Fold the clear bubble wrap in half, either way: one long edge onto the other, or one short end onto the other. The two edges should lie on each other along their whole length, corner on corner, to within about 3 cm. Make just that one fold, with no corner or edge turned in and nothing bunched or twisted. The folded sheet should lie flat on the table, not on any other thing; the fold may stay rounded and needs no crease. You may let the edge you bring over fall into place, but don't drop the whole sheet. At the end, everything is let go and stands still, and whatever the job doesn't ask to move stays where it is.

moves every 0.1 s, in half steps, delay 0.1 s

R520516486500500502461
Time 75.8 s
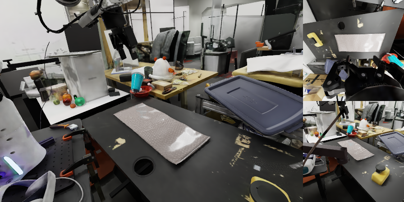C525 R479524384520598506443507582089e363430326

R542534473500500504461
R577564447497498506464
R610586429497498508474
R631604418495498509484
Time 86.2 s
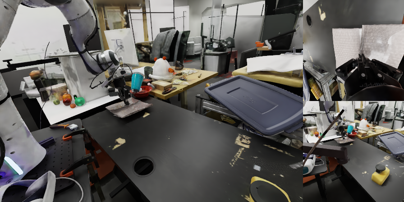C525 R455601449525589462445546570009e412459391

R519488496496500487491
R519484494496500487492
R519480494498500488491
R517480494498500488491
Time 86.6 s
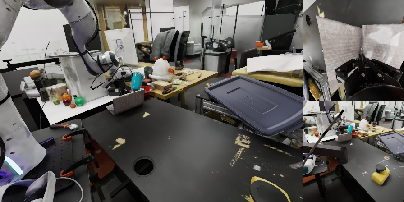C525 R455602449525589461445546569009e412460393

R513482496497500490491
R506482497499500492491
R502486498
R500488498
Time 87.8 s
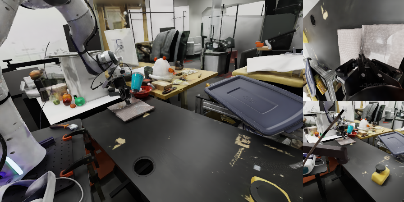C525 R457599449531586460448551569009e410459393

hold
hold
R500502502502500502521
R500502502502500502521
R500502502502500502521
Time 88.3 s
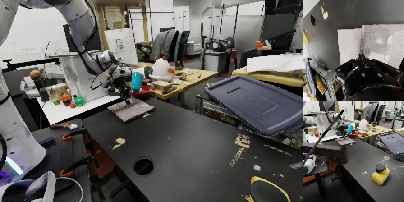C525 R457599448531586460448551569014e410459393

R500502502502500502512
hold
hold
hold
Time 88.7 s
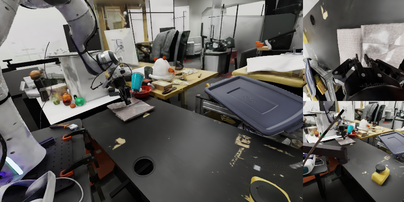C525 R457599449530587460448550569030e410459392

hold
R496500501
R496500501
hold
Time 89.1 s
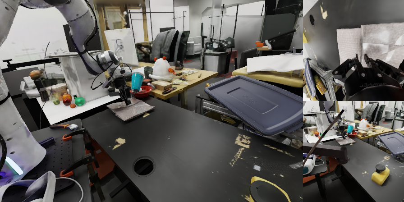C525 R457600449530587460448550569030e410459392

hold
R488490513
R479478526503500504500
R471446537507500507530
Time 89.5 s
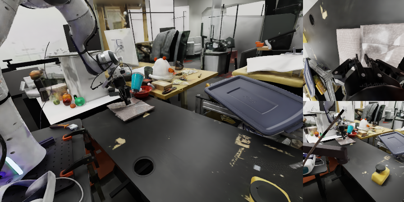C525 R456599449530587461447549569030e410458392

R468414542511500509530
R478388531513502510527
R488372517513502512518
R495366493511502511508
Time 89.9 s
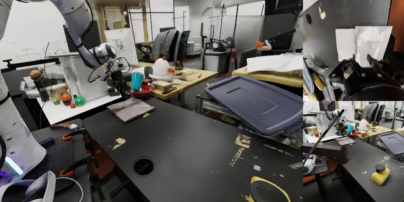C525 R452589457526591468444541572056e408453388

R499366480511502511500
R497406473505502509500
R493444475499502506500
R489480478
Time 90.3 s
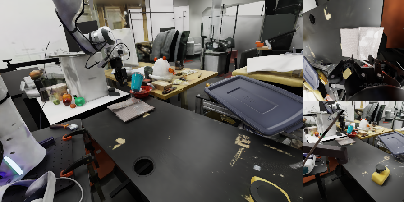C525 R454571457522594475443534575060e405445378

R486502486496502503500
R489506491496502503500
R493504493
R497500496
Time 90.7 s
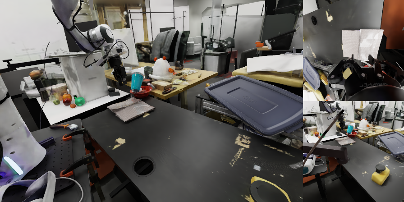C525 R452570455521594474442533574060e404443376

hold
hold
hold
R501498504
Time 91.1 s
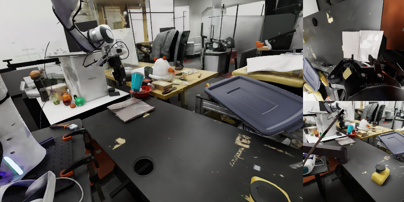C525 R452570454520594473443534575060e404443376

R501498504
R501498504
R501500504
hold
hold
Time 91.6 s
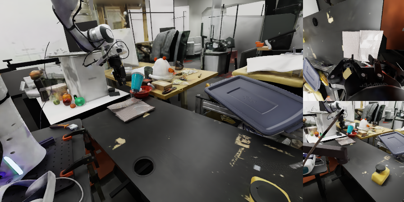C525 R452569455520594473443534575060e404443376

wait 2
R508522487507500507490
R517540474517500512490
R522564469524500517492
R523580465530500520500
R514586469532500520500
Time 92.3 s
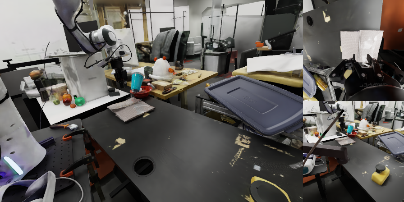C525 R454574453514597479441526577050e406443375

R507590479534500520500
R500588488532500518500
R495588495530500518500
R494578499521500511500
